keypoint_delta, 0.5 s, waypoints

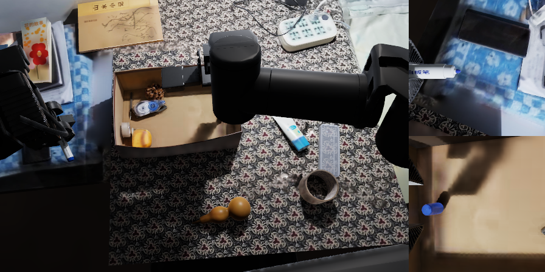R 45 748 333, 3 100 5, -7 -5 100, 43. L -306 655 213, -20 97 13, 88 12 47, 15. Camera 842, 0 95 31, 100 0 0

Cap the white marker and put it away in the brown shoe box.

R501554502501499495500499504 L500500500487498493513502507
